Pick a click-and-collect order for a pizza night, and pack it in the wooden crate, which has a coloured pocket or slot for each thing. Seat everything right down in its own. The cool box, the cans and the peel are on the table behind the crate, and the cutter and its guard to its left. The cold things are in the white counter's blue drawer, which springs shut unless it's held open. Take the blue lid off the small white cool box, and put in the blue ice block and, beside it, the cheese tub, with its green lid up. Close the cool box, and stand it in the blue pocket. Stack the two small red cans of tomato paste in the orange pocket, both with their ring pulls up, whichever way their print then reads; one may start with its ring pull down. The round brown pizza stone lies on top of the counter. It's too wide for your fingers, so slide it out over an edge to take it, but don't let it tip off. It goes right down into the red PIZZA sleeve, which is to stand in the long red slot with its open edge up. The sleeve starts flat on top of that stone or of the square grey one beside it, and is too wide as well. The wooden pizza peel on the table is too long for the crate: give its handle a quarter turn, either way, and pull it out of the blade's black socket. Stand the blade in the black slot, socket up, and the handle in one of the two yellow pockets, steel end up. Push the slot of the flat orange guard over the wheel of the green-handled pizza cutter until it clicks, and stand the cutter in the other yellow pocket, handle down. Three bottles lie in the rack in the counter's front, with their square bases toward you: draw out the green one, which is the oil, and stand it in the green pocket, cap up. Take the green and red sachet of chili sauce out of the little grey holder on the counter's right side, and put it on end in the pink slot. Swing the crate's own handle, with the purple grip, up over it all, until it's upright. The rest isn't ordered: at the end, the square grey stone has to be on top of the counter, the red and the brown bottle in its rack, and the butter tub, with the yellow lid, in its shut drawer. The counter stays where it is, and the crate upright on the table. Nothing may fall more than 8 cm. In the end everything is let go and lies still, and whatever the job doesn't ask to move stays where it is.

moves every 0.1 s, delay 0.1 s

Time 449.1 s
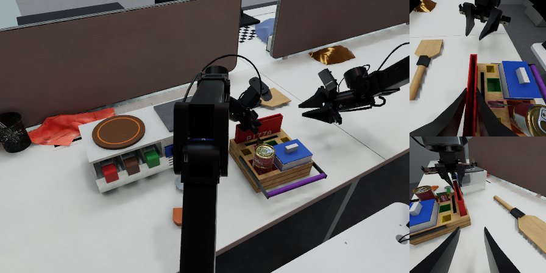C541 R576635431404528502501499600042 L542636415573561531538501407016

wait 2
L500501500500500500540
L500501500500500500540
L500501499499500500536
L500502498499500500516
L500502498
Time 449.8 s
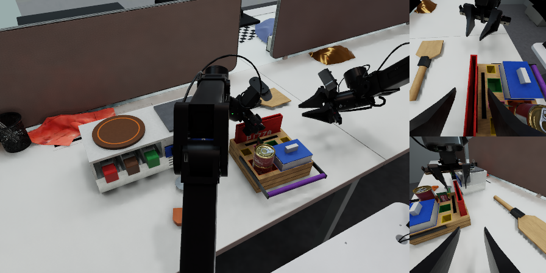C541 R576635431404528502501499600042 L542636415573561531538502407059

hold
hold
hold
L498490499
L495482498
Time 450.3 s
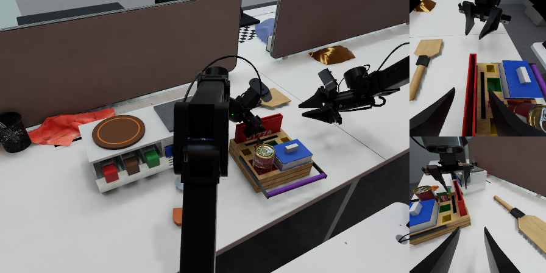C541 R576635431404528502501499600042 L542636414573562530537501407060

L487467496500498499500
L479457494500496499500
L463458493500492497500
L449468492499488495500
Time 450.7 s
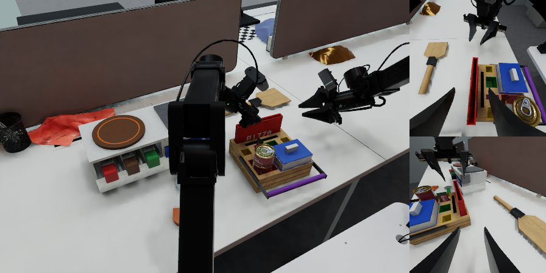C541 R576635431404528502501499600042 L537625413572561533541502409060

L439483493498486494500
L438491494498486495500
L439494494499487495500
L441494493500488494500
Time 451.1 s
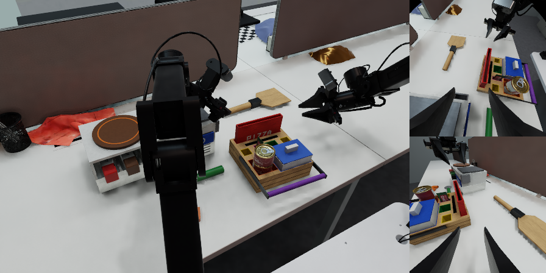C541 R576635431404528502501499600042 L512620411567559545557497418060

L440494493500488494500
L439494493500488495500
L440494493500487495500
L441495492500487494500
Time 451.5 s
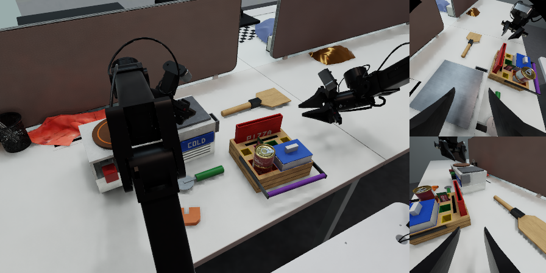C541 R576635431404528502501499600042 L488620409562556555570492429060

L441495492500488494500
L440495493500488494500
L440498493499488494500
L440500493498487494500
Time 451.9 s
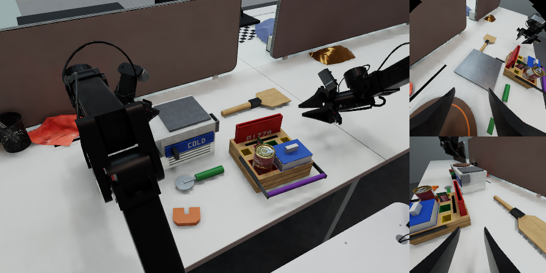C541 R576635431404528502501499600042 L460618406553552567582488445060

L441499493499488494500
L442498493499488494500
L456507498499492495500
L469517504499496496500
